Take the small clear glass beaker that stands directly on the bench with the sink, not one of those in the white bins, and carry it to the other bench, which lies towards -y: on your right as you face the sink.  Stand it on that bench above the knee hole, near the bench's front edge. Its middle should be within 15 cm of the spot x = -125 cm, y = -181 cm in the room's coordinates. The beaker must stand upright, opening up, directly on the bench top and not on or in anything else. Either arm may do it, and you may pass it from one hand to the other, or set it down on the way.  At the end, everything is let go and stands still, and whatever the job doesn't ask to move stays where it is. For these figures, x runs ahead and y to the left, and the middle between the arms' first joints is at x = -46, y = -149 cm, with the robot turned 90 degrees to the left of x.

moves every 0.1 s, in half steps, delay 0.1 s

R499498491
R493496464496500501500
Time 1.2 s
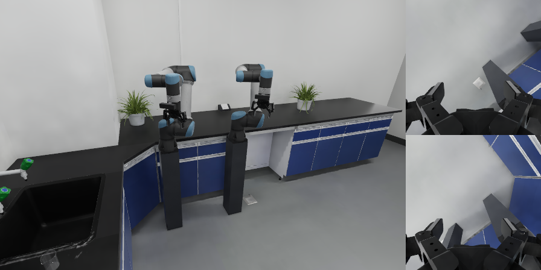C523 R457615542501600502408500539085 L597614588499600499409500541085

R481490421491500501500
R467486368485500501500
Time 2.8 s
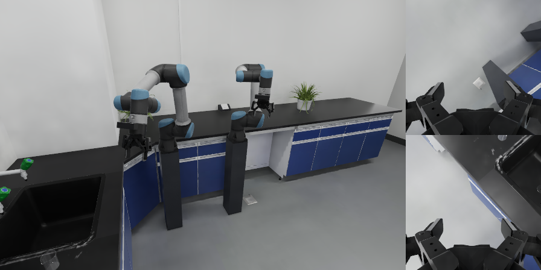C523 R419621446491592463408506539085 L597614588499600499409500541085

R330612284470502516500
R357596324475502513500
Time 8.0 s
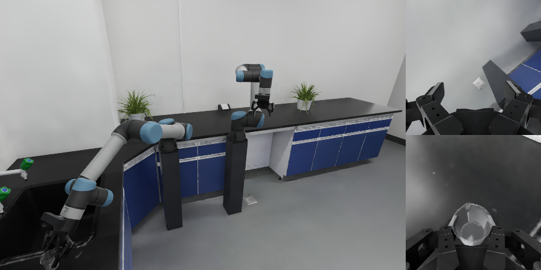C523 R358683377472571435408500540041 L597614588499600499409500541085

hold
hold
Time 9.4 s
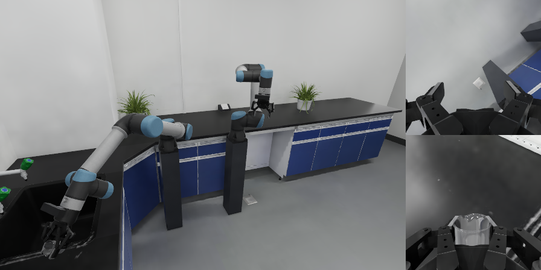C523 R360671382472571436408500540032 L597614588499600499409500541085

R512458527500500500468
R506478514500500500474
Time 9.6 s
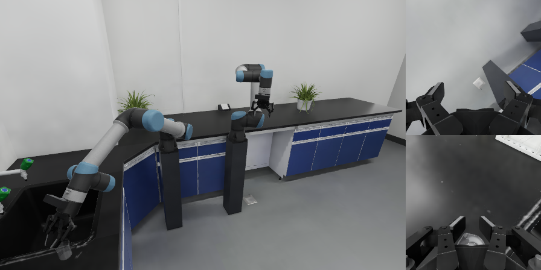C523 R361667384472571436408500540012 L597614588499600499409500541085

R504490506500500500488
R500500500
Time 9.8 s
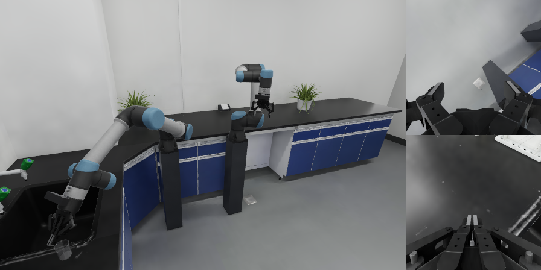C523 R361666385472571436408500540001 L597614588499600499409500541085

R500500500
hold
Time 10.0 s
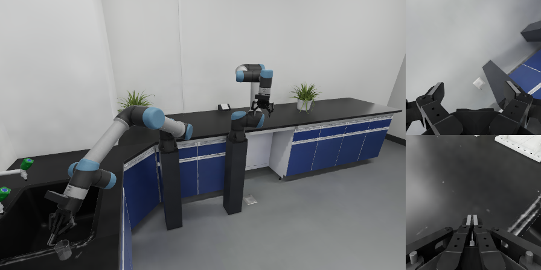C523 R361665385472571436409500540001 L597614588499600499409500541085

hold
R505504510500500500540
R508506519500500500540
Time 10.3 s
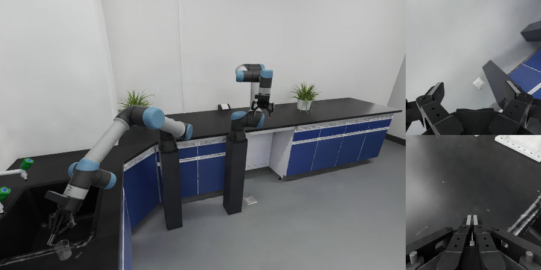C523 R361665385472571436409500540001 L597614588499600499409500541085

R514506530500500500540
R516508536500500500540
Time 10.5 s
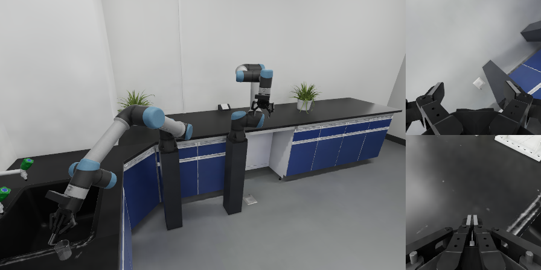C523 R362666387472571436409500540013 L597614588499600499409500541085

R517508539500500500540
R517508539500500500540
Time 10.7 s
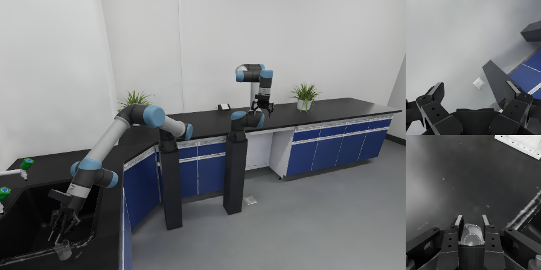C523 R363666389472571436409500540041 L597614588499600499409500541085

R516506535500500500540
R515506532500500500540
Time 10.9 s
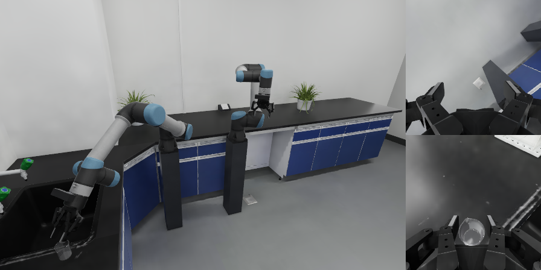C523 R364667391472571436409500540051 L597614588499600499409500541085

R514506530500500500534
R512506527500500500521
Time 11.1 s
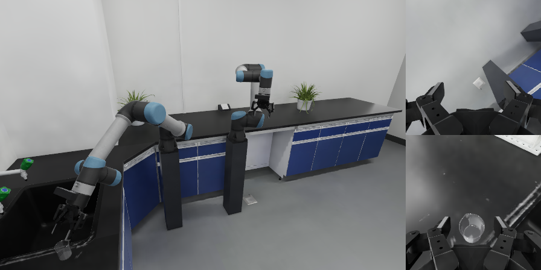C523 R365667393472571436409500540071 L597614588499600499409500541085

R511506525500500500507
R510504522
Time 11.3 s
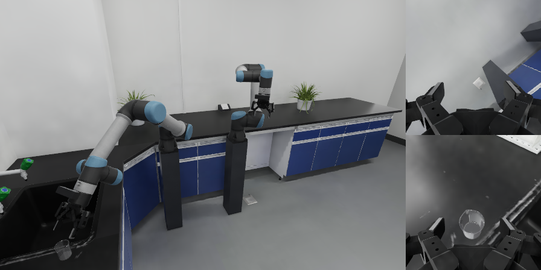C523 R366667395472571436409500540082 L597614588499600499409500541085

R508504519
R507504517
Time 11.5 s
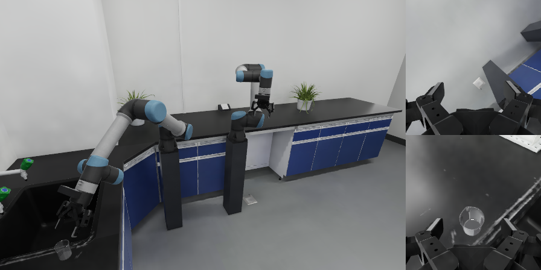C523 R366667396472571436409500540085 L597614588499600499409500541085

R506504514
R506504513
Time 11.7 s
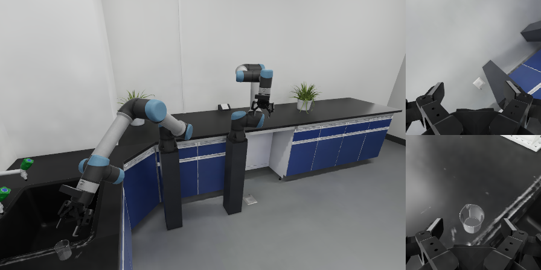C523 R367667397472571436409500540084 L597614588499600499409500541085

R505504512
R505504510
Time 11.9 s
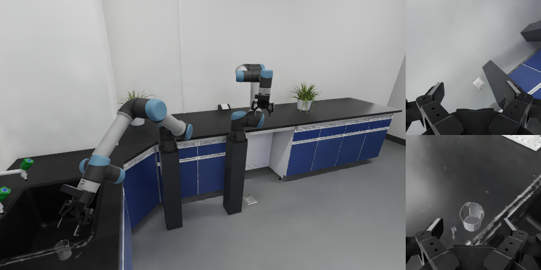C523 R367668398472571436409500540084 L597614588499600499409500541085

R503502509
R504502508
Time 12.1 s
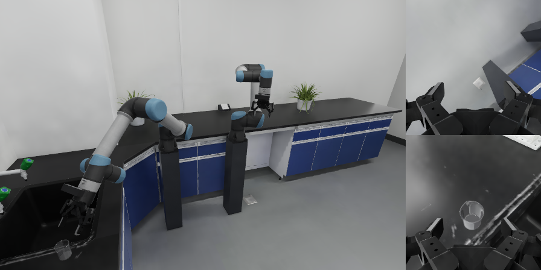C523 R368668399472571436409500540084 L597614588499600499409500541085

R504502508
R502502507
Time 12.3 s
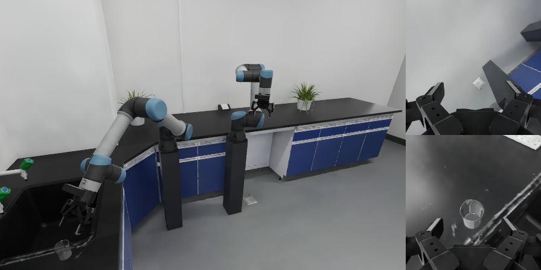C523 R368668400472571436409500540084 L597614588499600499409500541085

R502502507
R502502507
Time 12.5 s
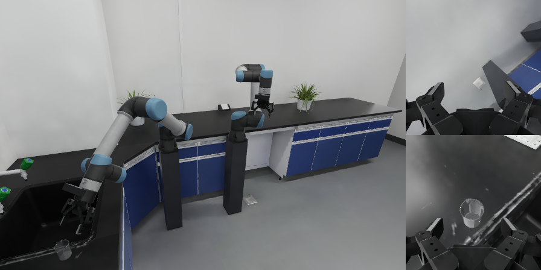C523 R368668400472571436409500540084 L597614588499600499409500541085

R502502507
R503502505
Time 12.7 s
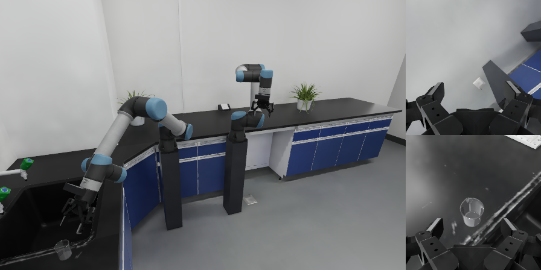C523 R368668401472571436409500540084 L597614588499600499409500541085

R503502505
R503504505
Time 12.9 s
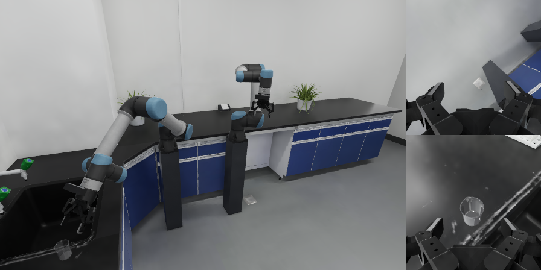C523 R368668401472571436409500540084 L597614588499600499409500541085

R502504507
R503502505
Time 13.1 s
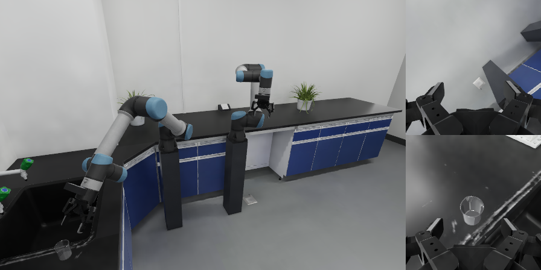C523 R369668401472571436409500540084 L597614588499600499409500541085

R501502504
hold
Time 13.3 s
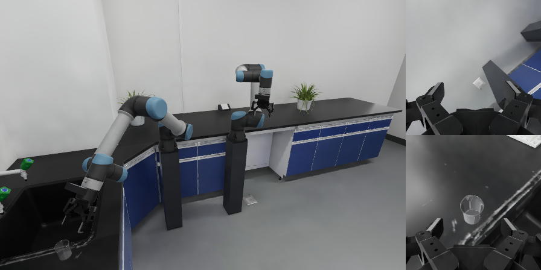C523 R369668402472571436409500540084 L597614588499600499409500541085

hold
hold
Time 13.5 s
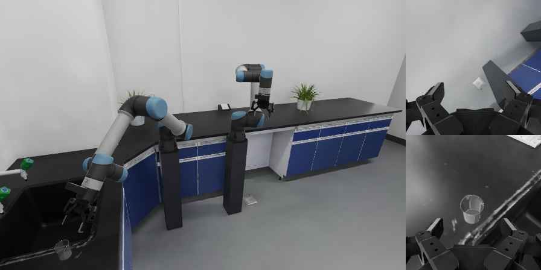C523 R369668402472571436409500540084 L597614588499600499409500541085

hold
R492518481
R475556442
R460596408
